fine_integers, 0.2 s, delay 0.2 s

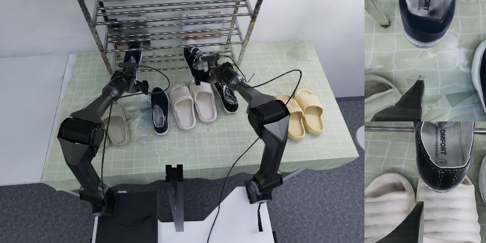R 488 -149 125, 54 10 -84, 12 -99 -4, 89. L 451 185 133, 50 0 -87, -5 -100 -3, 82. Camera -148 11 907, 47 -3 -88, -7 -100 0
48839,-14884,12493,-29383,-1574,-8650,8879,45085,18476,13348,-30200,864,-8024,8242

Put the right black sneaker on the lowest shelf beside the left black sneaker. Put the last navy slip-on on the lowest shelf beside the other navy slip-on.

41110,-22564,12544,-28442,-2425,-9557,9020,33901,11838,13169,-29904,-300,-8774,8288
